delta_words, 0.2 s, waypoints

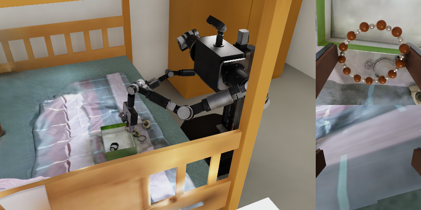R -147 1237 2029, -88 37 -30, -20 30 93, 74. L -185 1140 1400, -11 99 1, -42 -6 91, 56. Camera 1308, 0 56 83, 100 0 0

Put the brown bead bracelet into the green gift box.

L left 20 down 69 near 9 tipaway 0 close 41
